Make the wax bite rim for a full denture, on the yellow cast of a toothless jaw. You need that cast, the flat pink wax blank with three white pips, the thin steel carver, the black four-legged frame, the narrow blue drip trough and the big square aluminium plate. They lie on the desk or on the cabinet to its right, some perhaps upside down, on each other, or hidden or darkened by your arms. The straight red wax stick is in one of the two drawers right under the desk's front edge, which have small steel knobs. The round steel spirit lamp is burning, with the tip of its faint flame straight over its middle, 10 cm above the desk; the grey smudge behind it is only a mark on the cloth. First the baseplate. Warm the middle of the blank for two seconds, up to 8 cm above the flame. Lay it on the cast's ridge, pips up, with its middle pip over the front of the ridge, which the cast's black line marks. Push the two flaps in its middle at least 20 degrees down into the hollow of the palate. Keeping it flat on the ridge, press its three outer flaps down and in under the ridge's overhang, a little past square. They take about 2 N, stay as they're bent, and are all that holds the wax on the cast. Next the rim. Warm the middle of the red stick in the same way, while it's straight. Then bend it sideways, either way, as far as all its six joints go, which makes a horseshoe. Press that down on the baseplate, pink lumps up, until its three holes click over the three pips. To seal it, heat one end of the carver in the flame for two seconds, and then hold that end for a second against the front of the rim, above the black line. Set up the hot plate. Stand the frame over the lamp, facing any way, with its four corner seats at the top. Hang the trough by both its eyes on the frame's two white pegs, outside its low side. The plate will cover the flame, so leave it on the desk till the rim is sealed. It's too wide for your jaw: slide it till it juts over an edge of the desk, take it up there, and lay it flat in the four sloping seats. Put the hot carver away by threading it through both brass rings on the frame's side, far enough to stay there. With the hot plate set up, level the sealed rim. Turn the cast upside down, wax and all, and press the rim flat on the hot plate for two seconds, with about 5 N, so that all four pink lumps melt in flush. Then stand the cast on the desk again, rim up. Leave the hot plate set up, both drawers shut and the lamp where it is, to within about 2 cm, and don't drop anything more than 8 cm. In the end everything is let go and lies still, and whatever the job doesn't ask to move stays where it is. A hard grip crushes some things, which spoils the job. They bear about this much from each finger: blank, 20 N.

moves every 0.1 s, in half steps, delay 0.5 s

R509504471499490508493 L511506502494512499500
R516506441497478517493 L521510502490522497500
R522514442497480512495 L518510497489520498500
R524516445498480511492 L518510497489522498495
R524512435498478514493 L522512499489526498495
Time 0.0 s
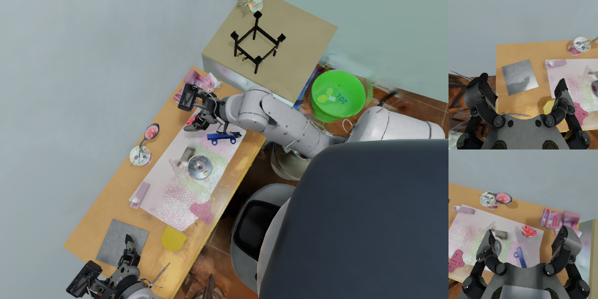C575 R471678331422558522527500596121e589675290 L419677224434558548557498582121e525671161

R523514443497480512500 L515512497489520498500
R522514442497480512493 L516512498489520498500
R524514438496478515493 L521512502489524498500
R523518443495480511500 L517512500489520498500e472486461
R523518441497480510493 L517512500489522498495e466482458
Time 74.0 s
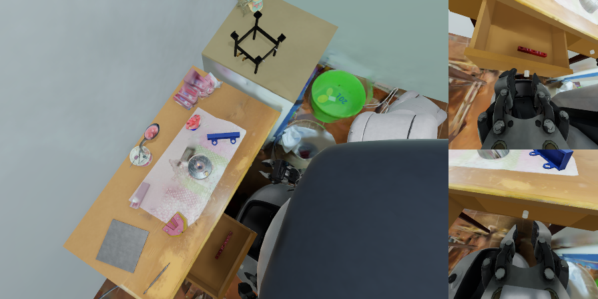C575 R535729294414540532535499594028e626647313 L514723196436556554538462584029e527633110

L481486501512480469500
L480486500512480469500
L480488500512480469500
L481490501513482471500
L480490503511482472500
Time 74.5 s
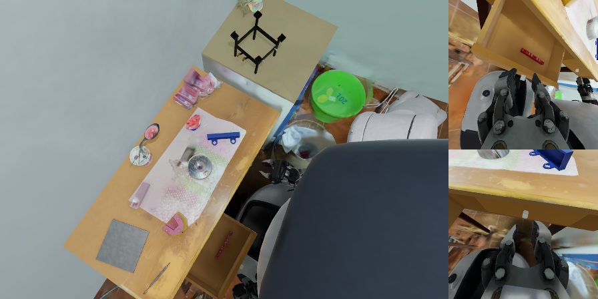C575 R535729294414540532535499594028e626647313 L509719196445568549508446584029e521626107

L480492500510480470500
L480492503512480469500
L480494503512480469500
L480494503511482472500
L480496503510482473500
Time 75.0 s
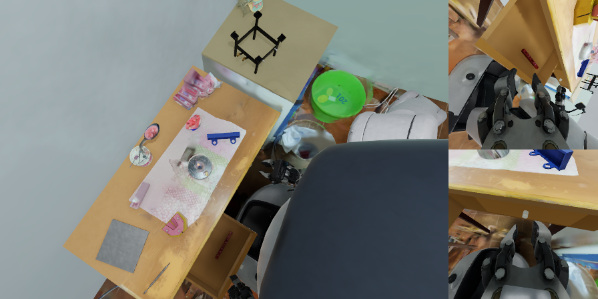C575 R535729294414540532535499594028e626647313 L505717195458577547476440576029e513619105

L477498502509482471500
L478498507507482472500
L476500508504482475500e490490503
L479506513499482478500e513514498
L480510517493484480500
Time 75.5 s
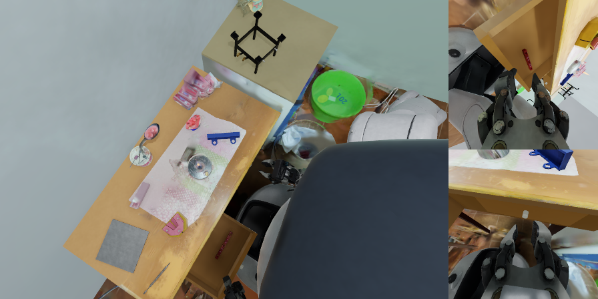C575 R535729294414540532535499594028e626647313 L501716196472583549445444562029e504613106

L483520530479486485500
L480528540468490494500
L487512539486492498500
L490510540490492497500
L493522525476494495500
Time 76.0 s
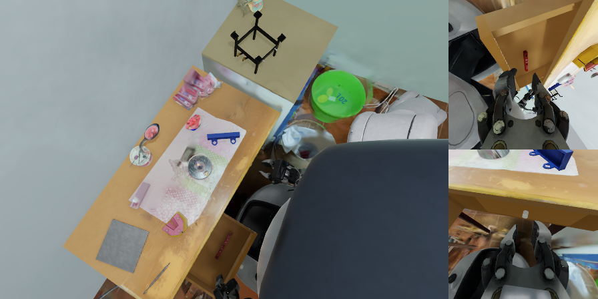C575 R535729294414540532535499594028e626647313 L498718197485588545424461551029e504615107

L493518538481494494500
L495510526492496496500
L496510518493498498500e483530527
L498512511488498497500e475530531
L496510518489498498500
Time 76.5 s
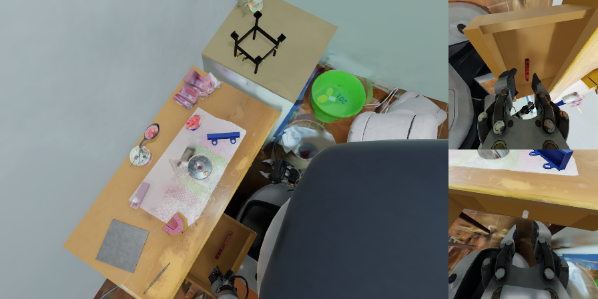C575 R535729294414540532535499594028e626647313 L495723203487597522419477554029e515637113

L497508517492498499500
L501510514493498498500e477522527
L499510513490498497500e466516528
L495510511489500498500
L498506511
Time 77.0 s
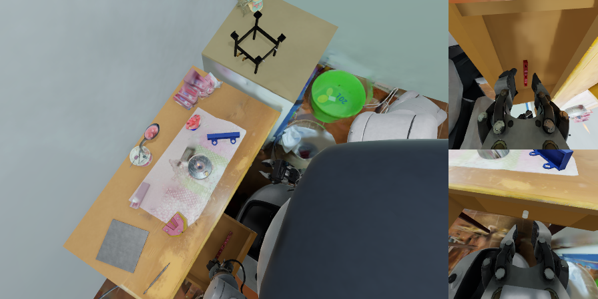C575 R535729294414540532535499594028e626647313 L494726207489599511417485553029e515650123

L502502506e481498504
Le482494499
hold
hold
hold
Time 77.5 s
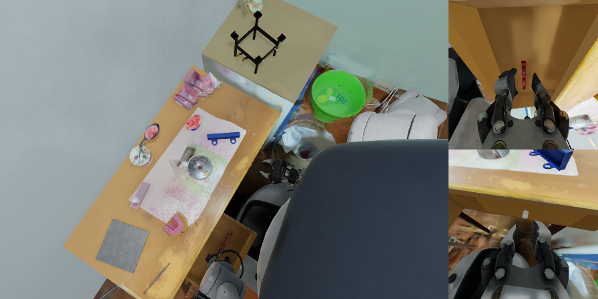C575 R535729294414540532535499594028e626647313 L494728210491600504416490553029e511655130

L500518500
L500532500
L499534498
L500528500e480496503
L500520500e476494501
L496516498
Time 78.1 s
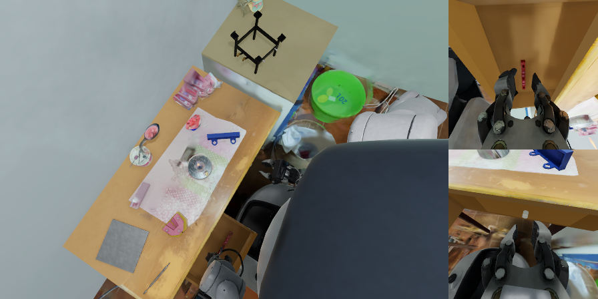C575 R535729294414540532535499594028e626647313 L494729210491600504416490553029e509655130

L496516498
L497516500
L498514501
L500514503
L498510501
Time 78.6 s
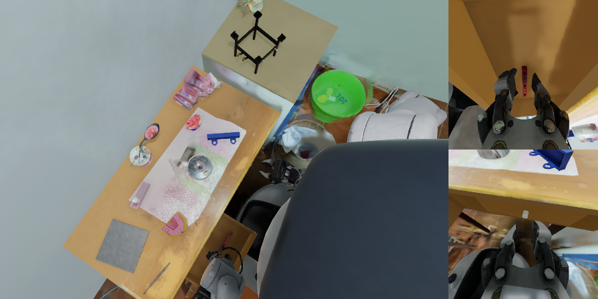C575 R535729294414540532535499594028e626647313 L494736210492600504416491553029e507655131

L500504500502500499471e487496499
L500500500502500499471e487496499
L499500498498500501483
L500500500500500500490
L501500502500500500490
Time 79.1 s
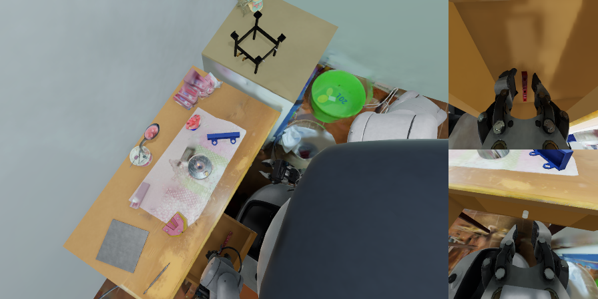C575 R535729294414540532535499594028e626647313 L493739210491600503416491553029e506656132

L500500500500500500490
hold
hold
hold
hold
